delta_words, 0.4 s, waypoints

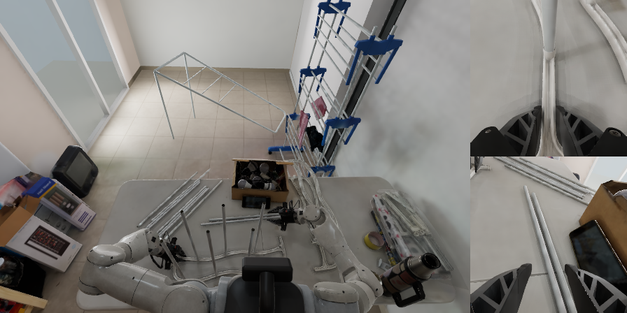R 197 1095 567, -77 57 27, 17 -22 96, 39. L -254 1183 382, 53 85 -3, -6 0 -100, 14. Camera 1196, 1 74 68, 100 -1 0

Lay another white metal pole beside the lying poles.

R right 11 up 13 near 9 tipnear 2 tipleft 14 open 1 L right 0 tipaway 0 close 14
